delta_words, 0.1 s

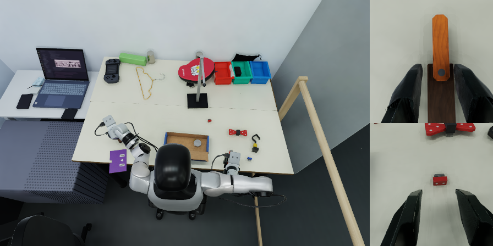R 249 1021 375, 17 54 83, 98 0 -20, 36. L -390 1028 532, -34 80 49, 83 0 56, 32. Camera 1072, 1 87 49, 100 -1 0

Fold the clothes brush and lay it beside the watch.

R right 0 tipaway 0 close 1 L left 2 down 6 away 6 tipaway 1 close 1
